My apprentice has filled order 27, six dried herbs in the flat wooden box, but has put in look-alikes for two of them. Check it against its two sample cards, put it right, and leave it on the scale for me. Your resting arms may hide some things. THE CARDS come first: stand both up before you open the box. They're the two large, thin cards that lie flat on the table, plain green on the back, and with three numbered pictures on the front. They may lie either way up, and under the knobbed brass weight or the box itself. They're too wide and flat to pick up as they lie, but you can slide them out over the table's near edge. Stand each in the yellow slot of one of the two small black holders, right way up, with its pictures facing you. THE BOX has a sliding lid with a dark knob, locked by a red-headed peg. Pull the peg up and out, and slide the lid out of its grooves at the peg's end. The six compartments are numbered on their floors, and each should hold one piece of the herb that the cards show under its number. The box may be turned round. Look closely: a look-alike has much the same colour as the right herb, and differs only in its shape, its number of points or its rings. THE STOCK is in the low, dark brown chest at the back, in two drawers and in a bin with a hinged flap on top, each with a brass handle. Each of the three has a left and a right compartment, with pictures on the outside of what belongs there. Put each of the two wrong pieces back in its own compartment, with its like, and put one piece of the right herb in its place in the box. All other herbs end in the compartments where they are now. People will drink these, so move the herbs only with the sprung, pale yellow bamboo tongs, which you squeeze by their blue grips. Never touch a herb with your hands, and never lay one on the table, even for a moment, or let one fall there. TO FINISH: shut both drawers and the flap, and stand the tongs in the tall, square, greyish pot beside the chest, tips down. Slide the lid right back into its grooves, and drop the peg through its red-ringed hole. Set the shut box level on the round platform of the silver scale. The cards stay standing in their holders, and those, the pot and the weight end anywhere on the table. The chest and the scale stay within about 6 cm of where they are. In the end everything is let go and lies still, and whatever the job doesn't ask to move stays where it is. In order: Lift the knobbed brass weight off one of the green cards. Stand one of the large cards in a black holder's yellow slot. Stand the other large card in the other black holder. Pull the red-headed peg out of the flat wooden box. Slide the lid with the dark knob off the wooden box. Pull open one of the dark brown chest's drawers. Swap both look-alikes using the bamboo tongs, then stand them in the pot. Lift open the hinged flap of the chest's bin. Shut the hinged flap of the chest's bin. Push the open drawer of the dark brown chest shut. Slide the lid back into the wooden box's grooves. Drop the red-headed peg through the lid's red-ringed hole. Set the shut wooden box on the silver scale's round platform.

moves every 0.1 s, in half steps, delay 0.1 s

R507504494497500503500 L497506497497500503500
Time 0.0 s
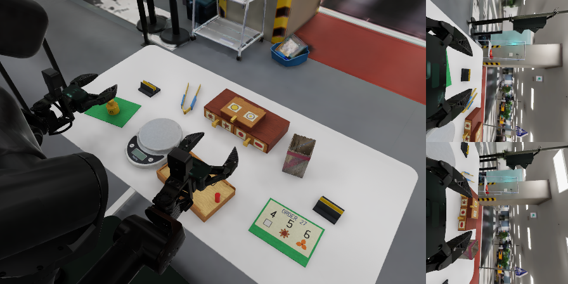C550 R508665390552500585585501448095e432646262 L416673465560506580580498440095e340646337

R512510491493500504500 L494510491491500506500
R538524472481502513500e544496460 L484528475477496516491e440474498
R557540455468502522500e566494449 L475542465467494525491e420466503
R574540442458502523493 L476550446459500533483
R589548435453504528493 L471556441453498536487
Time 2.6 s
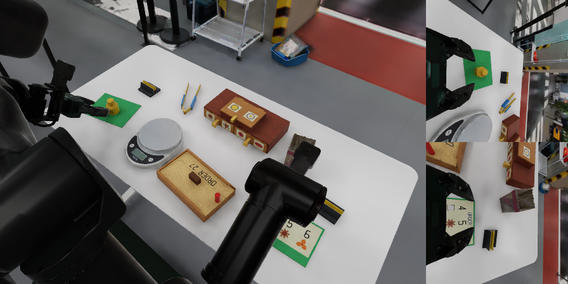C550 R555701358528587540581500441079e490642275 L405696450539568562585499447069e325642350

R515558517 L523530534e507510544
R503544503 L521532534
R490526486 L518522524
R477516473498496500500e498492457 L513512517
R461506460500482500500e506476424 L508504508502502500460
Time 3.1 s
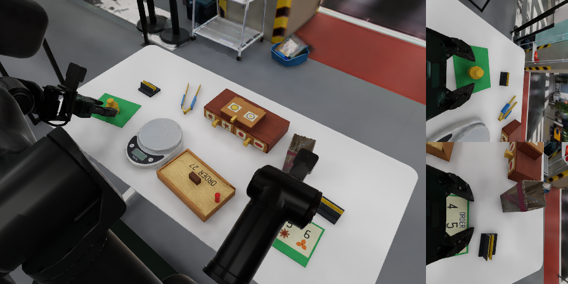C550 R555710359528587540582500442079e491640272 L409703457539568562585499447069e327644357

R450506447498470500500 L503500505502502500460
R440508443498466500500 L502498501500500500460
R442508442498466500500 L500498502500500500460
R445508435498466500500 L500498502500500500460e492496510
R450508432498468500500 L500498502500500500460e490494511
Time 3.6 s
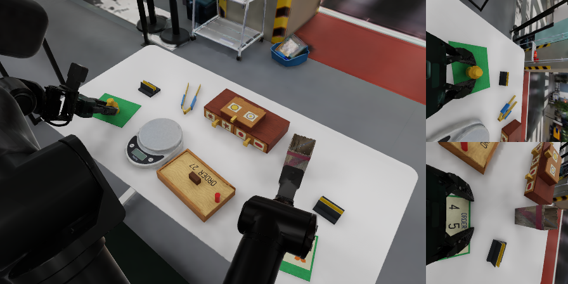C550 R542710346515587547595501469079e492629252 L410703457540567562584499446042e327644358

R459508426496468499500
R463508425496468499500
R468508421496468501500
R470508419496468501500
R481504431498476499500
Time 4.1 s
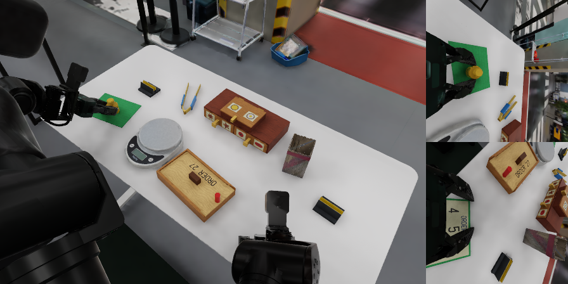C550 R533710330501587549600500499079e493614237 L410703457540568562584499446042e326644359

R487500446498482499500
R496490468498490500500
R503480487
R504484499
R500494502
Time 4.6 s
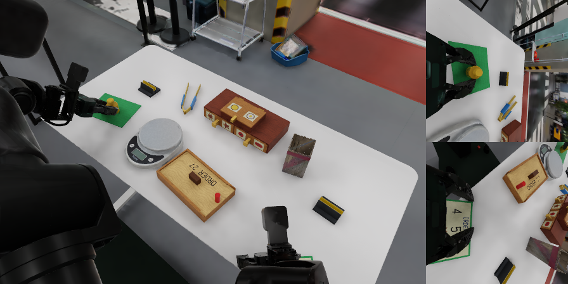C550 R532707323497587548600499507079e493606231 L410703457540568562584500446042e326644359

hold
hold
R498488500 L500488500
R498478500 L500478500
R496472499509510502492 L499470523
R493472498516518506492 L498468544
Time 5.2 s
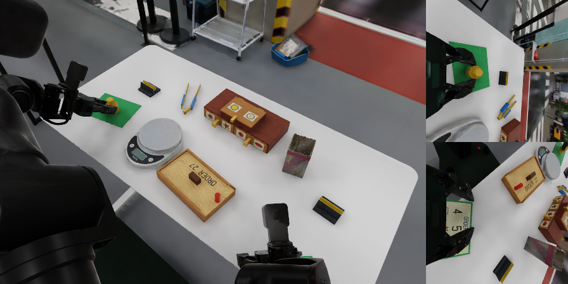C550 R531703323498586550600500505077e488607229 L410700457540568561584499446042e327644363

R485478489530532513478 L500476591
R483478488541542515481 L500488624
R478488477542548519473 L497492647
R482488478544548518481 L500490650
R484492477544550518481 L502492642
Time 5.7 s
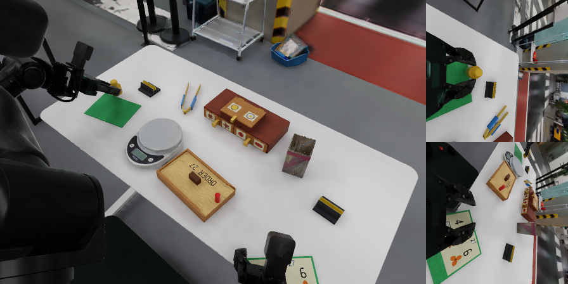C550 R527698321510564576595518473046e462615224 L409699486540568561584499446042e333644380

R484496475544550520488 L503492635
R484500475544550520489 L503508594
R481506474542550520493 L502518557
R480506476542548520494 L504528517
R482506478544548520500e430514534 L503522505
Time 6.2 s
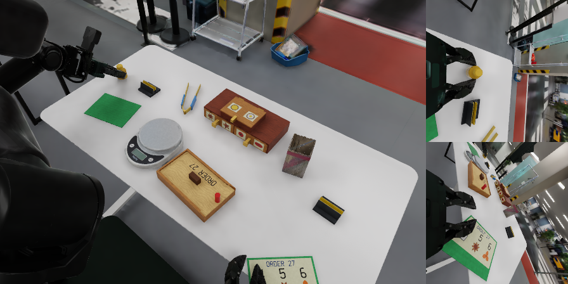C550 R522697315538535586571549449030e434623231 L409702506539568562584500446042e340641396

R482508478544550520500e442510533 L505510503
R475516475541548523500 L505502503
R475516475543548522500 L502502501500500500527
R484512477544548520500 L502502500500500500527
R484514477542550519500e489506513 L501502498500500500524
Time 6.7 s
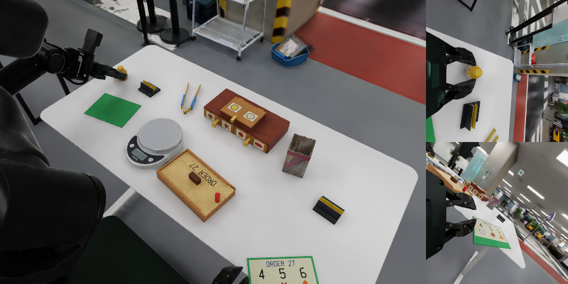C550 R519698307570512570535580451029e419627241 L410703507540567563585500447057e341641396

R478516479542548519500e498506507 L501504496498500500511
R473522484542546519500 L501504496
R479520482541546517500
R489520480542548512500e513530528
R494522477541552508500e522538532
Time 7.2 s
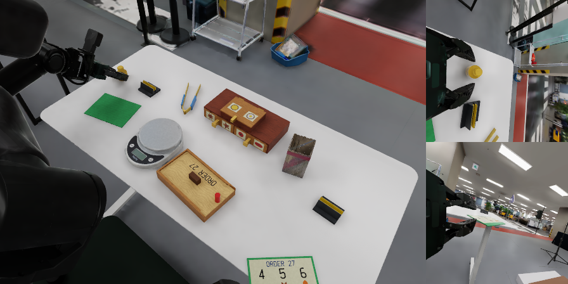C550 R516701298594502533506597478029e418631247 L410703506540567562585500447068e341641396

R501524485534546504500
R505522488530542503500
R505516488519530501500
R502508501512516499500
R500506498504508501500e515508502
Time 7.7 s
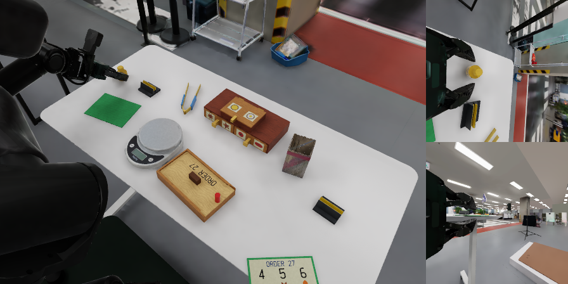C550 R517705294600500502500600499029e422638254 L410703506540567562585500447068e341641396

R500504502e510504498
hold
hold
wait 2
R511504501 L497492497
R521506501 L494486491
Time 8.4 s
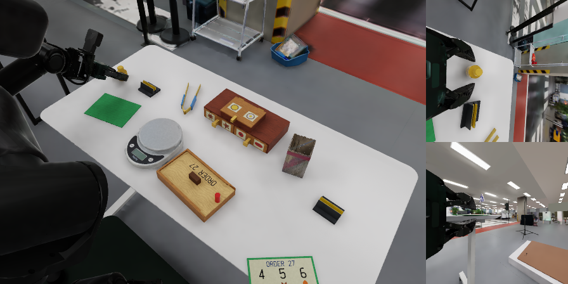C550 R517706294600500500500600500029e426640254 L410703506540567562584499447068e340641396

R545506499 L484466477
R563504497e563514487 L475452465
R555498497e566512482 L484458452495498505500
R537494507 L495476439488494509500
R514500507502498500471 L518496415478492512506
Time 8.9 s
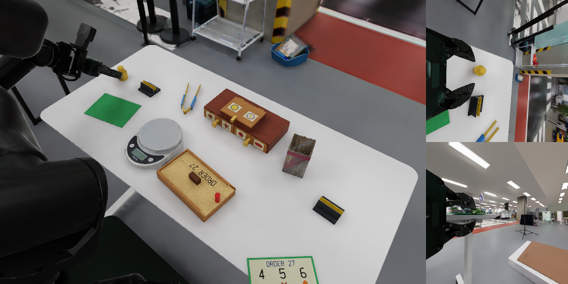C550 R529707294600500500500600500029e435642252 L407695495536572559586500449068e340643392

R506500500500500500471 L530508398473488515506
R501502498500500500480e526500489 L539504406474490513508
Re532500486 L536500419477490508505
R501502504 L521498453486492503500
R499502502 L513500476492496502500
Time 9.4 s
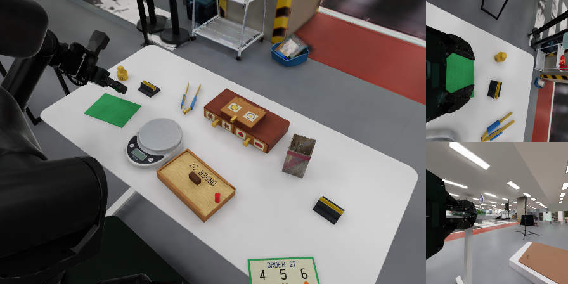C550 R530706293600500500500600500002e439642251 L413698473522586545590500456076e356649387

L498502492e494496510
Re517500494 L498504499
Re517500494 L498502500
L498504499
L498504499
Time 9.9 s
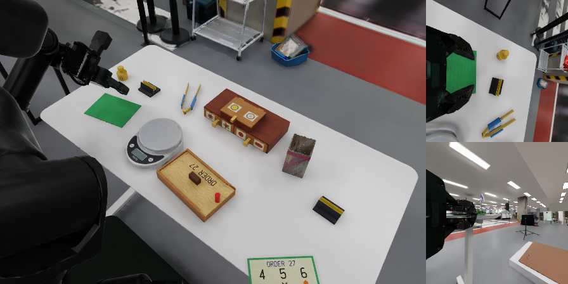C550 R530706294600500501500600500002e440642250 L414697471521587544590500457076e357649388

hold
hold
hold
hold
hold
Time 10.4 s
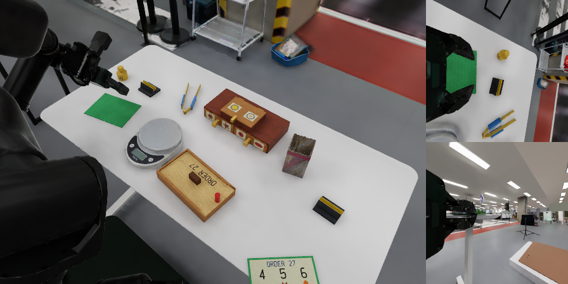C550 R530706294600500500500600500002e441642249 L414698471521588544590500457076e357649388

R500492500 L503508505
R500484500 L505514513
R502484501500484500498 L511534526
R506488500500468498498 L518550539e469474543
R510490498497452497498e561448423 L512552524e469478534
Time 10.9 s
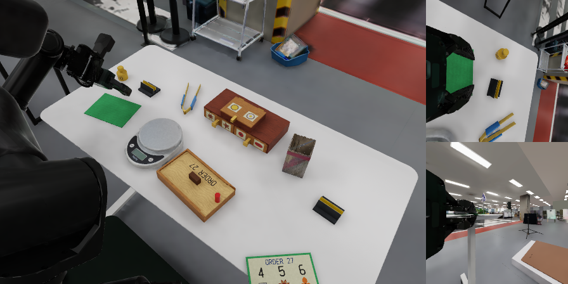C550 R530705294599501511499600501002e445638244 L416704477522587544591499458076e354648391

R508492500499442496498 L502548508
R509494496497440497498 L497530488
R507496496497442497498 L490516478
R508494500497440497498 L480508460
R508496500498440499498 L471506441
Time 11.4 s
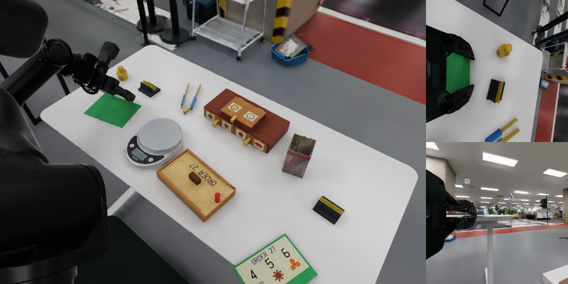C550 R532705295581501559499600501002e464625231 L415710474521587544590500457077e348646390

R510496498500440498498e573476505 L467506432e451504452
R510496500499440496498e567494521 L466506430e447500451
R514500497497452497498 L462508431
R514502499499464496498 L464506431
R505508503500480498498 L464506431
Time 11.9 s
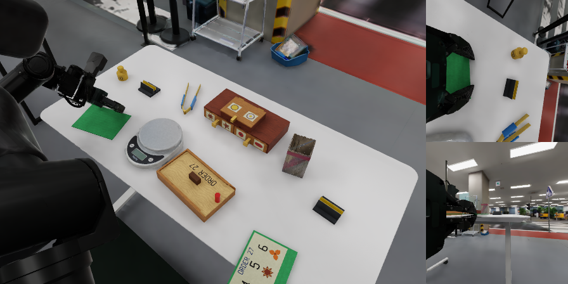C550 R533705294549501587499600500002e479622233 L408710460521587544590500457077e338647379

R507514502500492498498 L464506429
R497510505 L466506428
R497504505 L466506430
R495502503500498500524 L471502443
R494502501500498500524 L477498456
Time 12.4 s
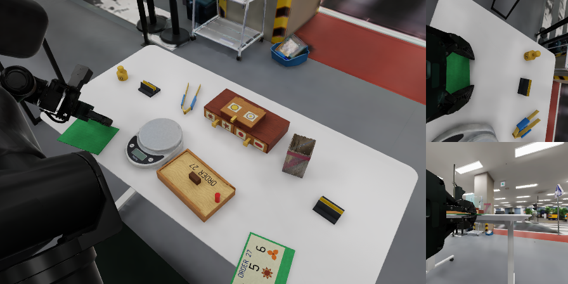C550 R535707294544500590500600500005e482625238 L400710443521587544590500457078e329645365

R495500503500498500520 L486488477
R497498503500498500508 L494480493
L499482504
L501492506
L501496504
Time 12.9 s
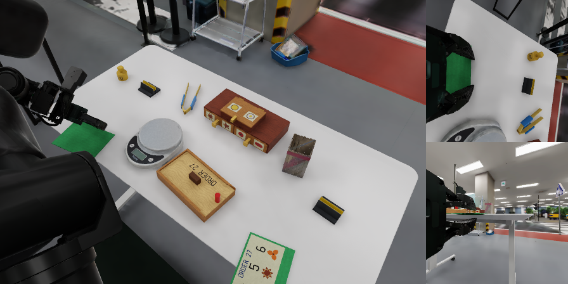C550 R534707294543500590499600500024e482625238 L398708439521588543590500457077e327644362

L501496504
L501496504
L501496504
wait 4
R499500502500506500500 L500490500
R495500505500512500500 L500480500
R486498512502528500500 L490474494509504504500
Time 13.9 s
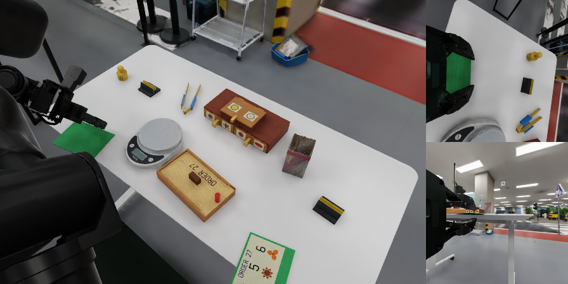C550 R534707295546501589500600499025e478625236 L399705439521588543590500457077e325642361

R479500515502542501500 L482474486516508508500
R464500521503550503500 L465480457530520519487e421442466
R466496523502554501500 L453484442542528527487e395410460
R467496525504556501500 L452492415540534529479
R469496524504558501500 L451498409541534531485
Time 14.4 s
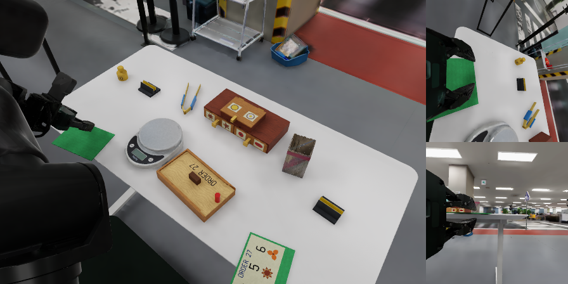C550 R527707300579500561501600498025e460628234 L388697435514571569580533449063e311630356

R469498524505558503500e383554552 L451502411541534533481
R470498528505556503500e388558573 L451508411537532534487
R476496527504552499500 L452514421538530536484
R478496526502548500500 L456516429538530538489
R484496520502532500500 L463524435537530540488
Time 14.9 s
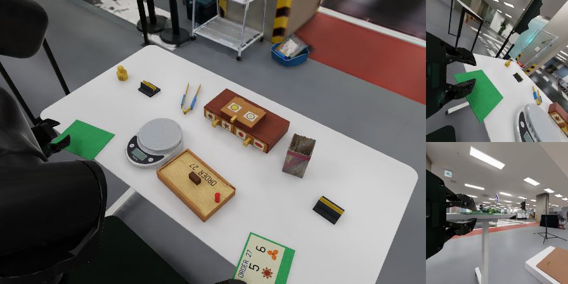C550 R520707304598501521500600499025e438639246 L377694421517544588552572454041e299615357

R491498515504518499500e502520533 L468526444538528544492
R499500504500508500475e524510506 L476532452536526547493
R499502511500500502475 L481536457536524547500
R498502507502498501483 L489538466536522547500e536548462
R497504503 L492544469535522549500e541550457
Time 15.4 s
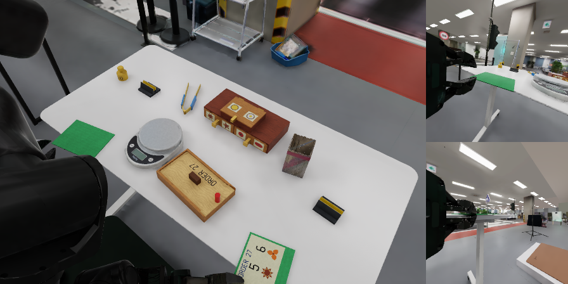C550 R519706307600500509500600500002e436643254 L371700409527516595503598483029e305623354

R496504501e522502497 L491548471533520551500
R496504501e526504496 L492548475536520553500
R500502506 L499542478532518548500
L499540478529516542500
L499526486519512528500e536526472
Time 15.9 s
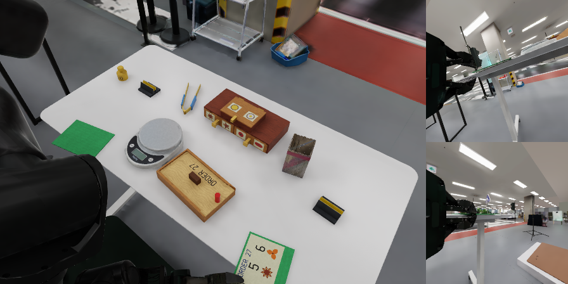C550 R519706307600500509500600500002e439643253 L369710403539501592461591516029e316634347

Re524502498 L498518492510508516500e521512476
Re524502498 L491510496504502507500
L495504497
hold
hold
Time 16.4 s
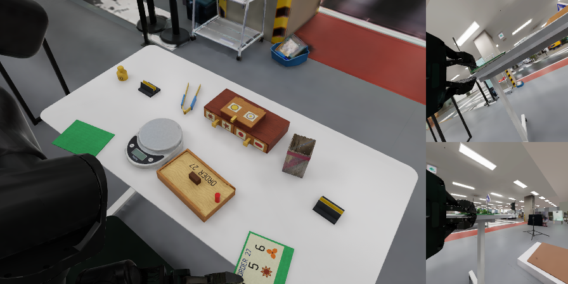C550 R519706307600500510500600500002e441644252 L369712402542499591455587521029e320637344

L502500501497500497500
L503498503496500491500
L505492513488500478500
L505488521484500467500
L509482529479500456500e465472509
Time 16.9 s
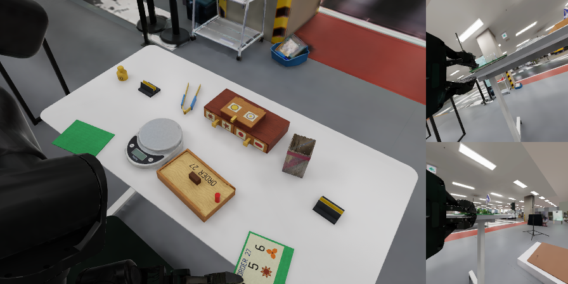C550 R519706307600500509500600501002e441644252 L370711404542500591466593516029e317635346

L512478530477500450500e467470508
L505482530482498461500
L507486529487500472500
L515492535492500485500
L519498545
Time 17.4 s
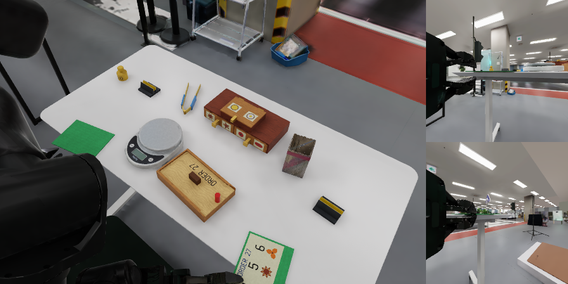C550 R519706307600500509500600501002e442644252 L374707413542501591499600500029e312631350

L518498539e505506503
L511496528e503504497
L503500512500500498471
L500500502500500498471
L500502500500500500481
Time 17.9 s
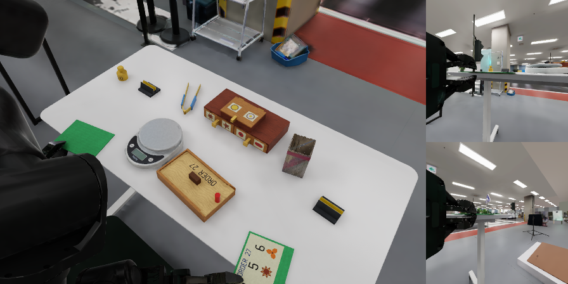C550 R519706307600500509500600501002e442643252 L376706418542500591501600500002e312631351

hold
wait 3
R500490500 L500490498
R500480500 L500478498
R500464508501490496498 L513464511493502504498
R502450518504480491498 L526458522487504505498
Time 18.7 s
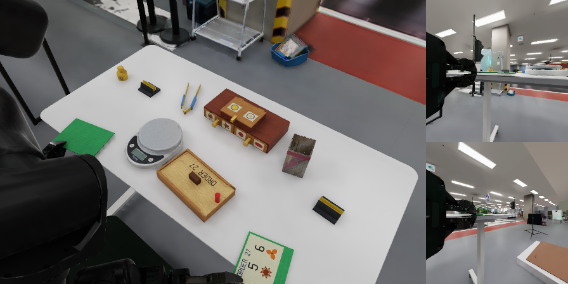C550 R518705307599502510498600500002e443642250 L377704419542502591499600498002e310629353

R503440538508458484498 L559448547475506508498
R500438558513438478498 L583448568463508515498
R499436562514426474498 L595432586465510517498
R496434565516422471498 L595428594467512518498
R496434565516420471498 L593424601472512519498
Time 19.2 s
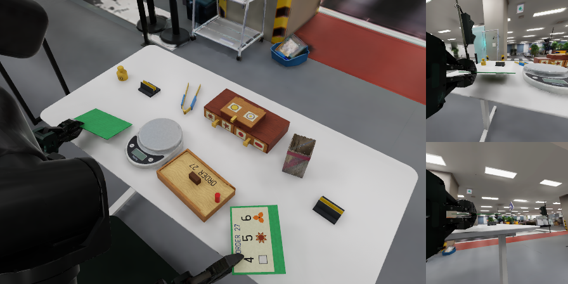C550 R518692319583485554510599513002e460633238 L393696434544536582482593469002e304620371

R496434569516420473498 L589420608477514522498e530472629
R496434567514422472498e599470517 L584422613481516523498
R496432567515422469498e591478533 L577420621485514524498
R498432560513422470498 L576420623484514527498
R498430560508422467498 L574424624480514528498
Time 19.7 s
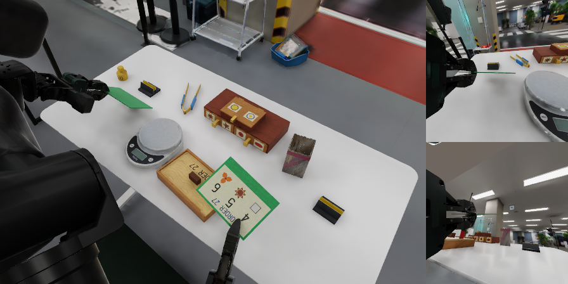C550 R516676335523462590514592535002e486624241 L412682460539566563455574450002e313613402

R493430555503422464498 L569430627473512531498
R494428551503424462498 L567434630465508533498
R493426545498428459498 L556450610456498531498
R492424543495430454498 L546466585452490530498
R487422532491434449498 L533486560451486527498
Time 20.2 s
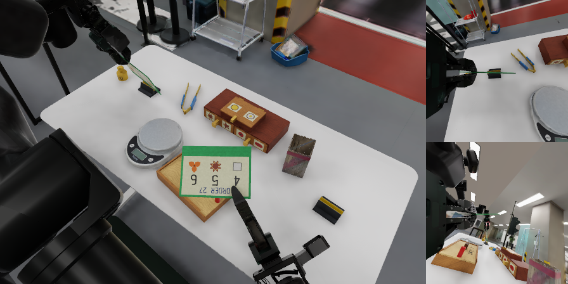C550 R511661347449468580513589544002e507616255 L426672484516594530433533433002e340614421

R484420529488440445498 L524494548452486524498
R482424517483444440498 L512496532469490518498
R480428511482448436498 L507494521484492510498
R498442509481452433498 L500500510493496504498
R513456511481454431498
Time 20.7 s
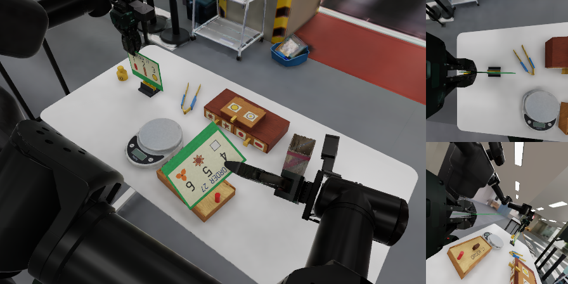C550 R507644351411524539540582540002e520599267 L430671492499600501437500422002e369608430

R535472516481456431498 Le494482508
R549486517481458431498 Le492480508
R570506518481460431498 L495498505
R587522518480460429498
R609538514478464427498 L501502498
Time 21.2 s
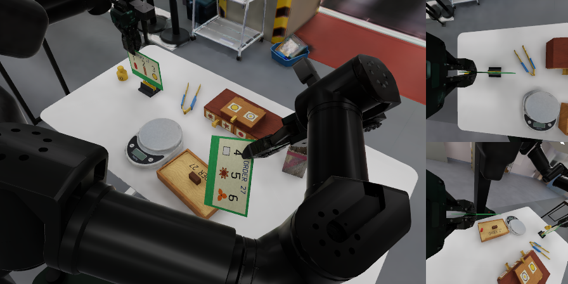C550 R522645354437577499568556548002e526589283 L430671493499600501437500423002e369606431

R625548514478466427498
R625556514479470433498
R623560515482472436498e496480561 Le494482508
R625560512483472438498e494484559 Le494480508
R630554509480472437498 L495498503
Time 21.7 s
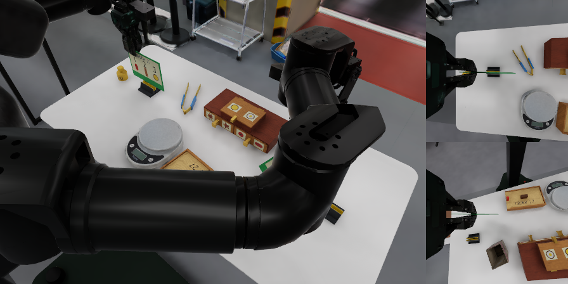C550 R554661358496597474576519562002e526583299 L430671493499600501437500423002e369604432

R613550509482476443498
R595546509484478450498
R561532504488486468498
R533516500494494483498
R519502501498496490498 Le497486505
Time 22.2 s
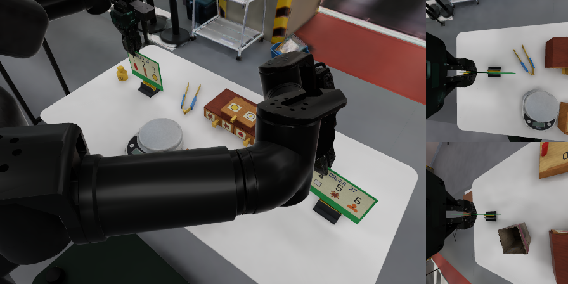C550 R575671360534588466569501572002e523586309 L430672492499600501437500423002e368603432

R509498502 Le497486505
R505496503 L497498503
R503494503
R503494503
R505494503
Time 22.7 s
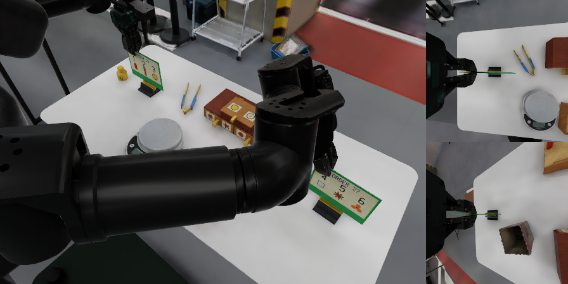C550 R575671360536587466568500573002e523586310 L430671493499600501437500423002e368602432

R502496501
hold
hold
hold
hold
